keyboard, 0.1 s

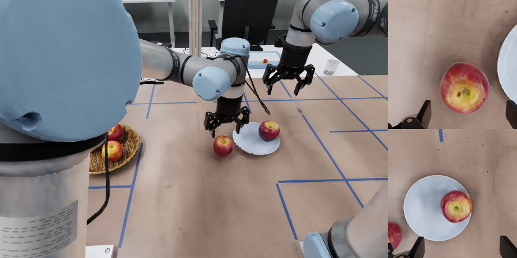R 300 406 617, 0 100 0, 100 0 -5, 88. L 106 523 540, 0 100 0, 98 0 21, 88. Camera 625, -1 68 74, 100 1 0

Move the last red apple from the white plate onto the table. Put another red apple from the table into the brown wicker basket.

R> f6 L> f2
